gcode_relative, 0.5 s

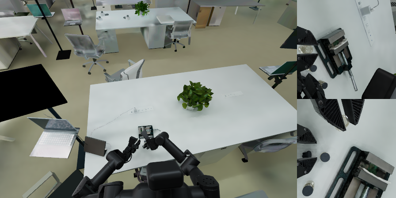R 462 61 24, 31 23 -92, 57 -82 -2, 29. L 481 136 90, 74 -36 -57, -44 -90 0, 19. Camera -50 78 1301, 65 -3 -76, -3 -100 2

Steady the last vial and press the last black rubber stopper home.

T1 G91 G1 X0.8 Y-1.6 Z-1.2 A-0.6 B-0.1 C0.2 S0.0
T2 G91 G1 X0.0 Y0.0 Z0.0 A0.0 B0.0 C0.0 S0.0
